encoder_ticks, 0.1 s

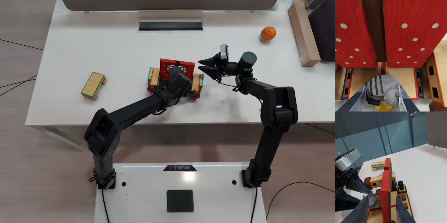R joints 5 121 71 51 -77 13, 460 -101 170, 16 99 0, 96 -15 -24, 37. L joints -45 107 78 -19 -25 -26, 401 11 102, 69 -12 -71, -16 -99 1, 44. Camera -42 57 907, 36 -1 -93, -1 -100 1
2101,3425,2860,2623,1175,2197,37,1535,3270,2933,1832,1766,1757,44

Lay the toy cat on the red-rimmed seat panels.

2101,3425,2860,2623,1175,2197,37,1541,3291,2930,1862,1762,1772,0
